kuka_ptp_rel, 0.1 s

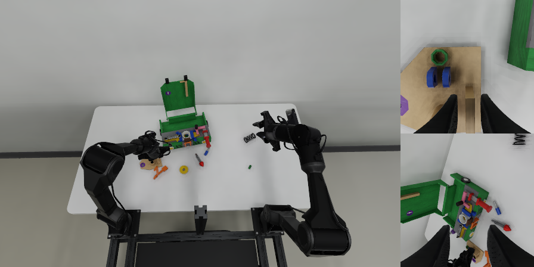R joints -2 63 -62 25 60 52, 276 -238 323, 56 35 -75, -66 -36 -66, 33. L joints -26 105 -48 17 29 -57, 299 195 40, 19 5 -98, 30 -95 1, 18. Camera -126 -9 991, 50 -1 -87, -2 -100 1

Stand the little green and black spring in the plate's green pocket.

R: GRIP(33.6)
L: PTP_REL {A1 0.00, A2 0.00, A3 0.13, A4 0.41, A5 -0.44, A6 -0.37}
